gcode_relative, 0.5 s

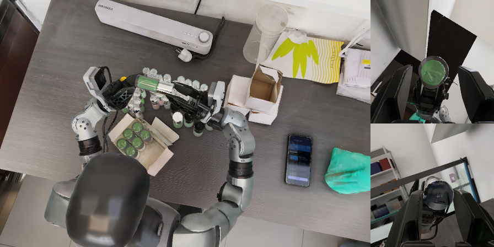R 304 -17 298, 18 93 32, 93 -6 -36, 29. L 303 70 299, 35 -65 67, -86 5 50, 47. Camera 81 -98 975, 22 5 -97, 23 -97 0

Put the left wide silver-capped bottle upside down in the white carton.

T1 G91 G1 X0.0 Y0.0 Z0.0 A0.1 B-0.1 C0.1 S13.6
T2 G91 G1 X0.3 Y1.7 Z-0.5 A-0.1 B0.1 C0.2 S9.3
